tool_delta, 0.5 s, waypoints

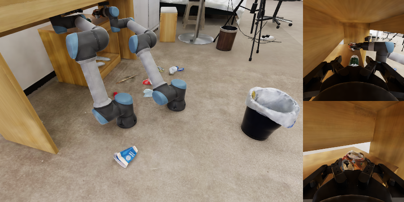R -497 327 1703, -69 17 71, 72 0 70, 72. L -576 258 1422, 27 24 93, 96 0 -27, 85. Camera 885, 0 63 78, 100 0 0

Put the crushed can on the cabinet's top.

R486500502500498500461 L500500500500500500501
